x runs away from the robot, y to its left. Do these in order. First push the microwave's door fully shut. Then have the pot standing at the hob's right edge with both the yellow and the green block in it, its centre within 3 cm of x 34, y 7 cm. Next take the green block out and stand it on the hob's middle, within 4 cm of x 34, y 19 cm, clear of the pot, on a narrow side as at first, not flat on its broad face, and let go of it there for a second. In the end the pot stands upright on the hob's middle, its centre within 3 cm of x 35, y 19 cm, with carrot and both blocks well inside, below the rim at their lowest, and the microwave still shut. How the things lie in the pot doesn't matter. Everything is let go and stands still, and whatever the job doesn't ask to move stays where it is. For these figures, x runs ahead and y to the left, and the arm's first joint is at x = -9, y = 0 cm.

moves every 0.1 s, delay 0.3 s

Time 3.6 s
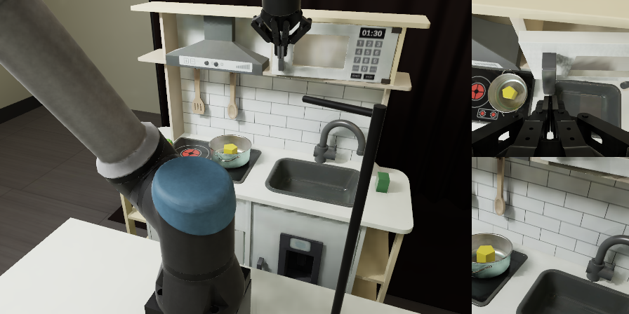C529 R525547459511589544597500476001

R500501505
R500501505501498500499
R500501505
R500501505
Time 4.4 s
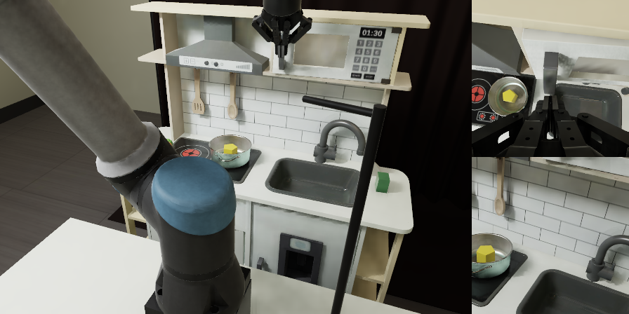C529 R525547461510589545597500477001

R499501502
R499502501
R499502500
R499502500
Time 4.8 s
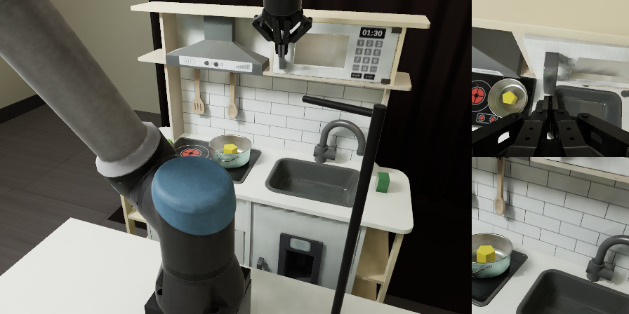C529 R525546462510588546598500478001

R499502500
hold
hold
hold
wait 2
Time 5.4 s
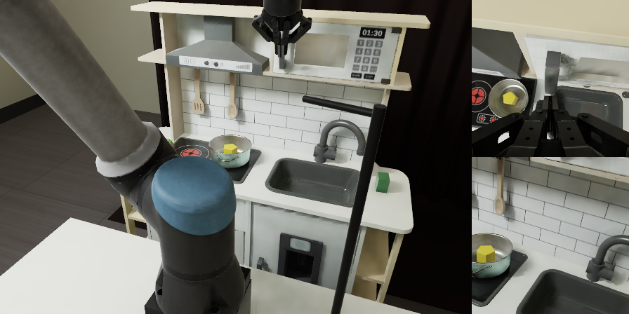C529 R525547462510588546598500478001

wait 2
R501500501
R501500502
R501500503
R501499503
R502499504
R502498504
R502498504
R502498504
R502497504
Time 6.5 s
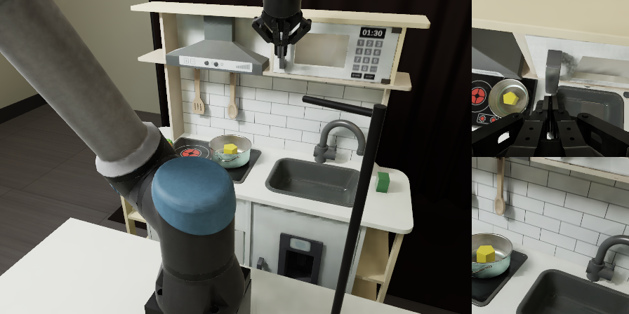C529 R525547463510588546598501478001

R502497504
R502497504
R503497504
R503497505
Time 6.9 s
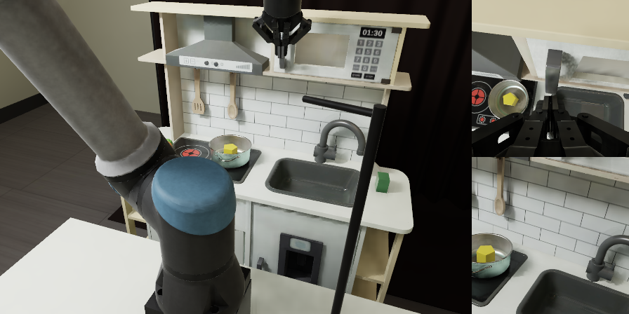C529 R525548463510588546598501478001

R500500500
hold
R500500499
hold
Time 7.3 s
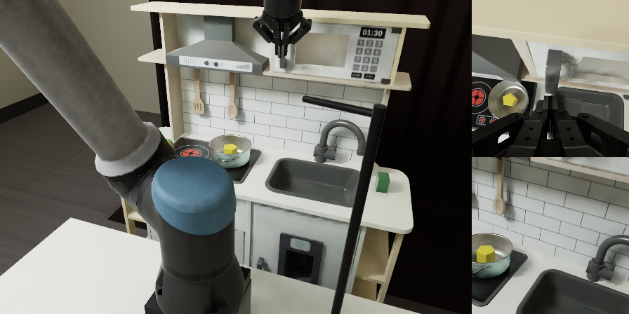C529 R526548464510589545598501478001

R500499499
R500499498
R499498497
R499498497
R499499496
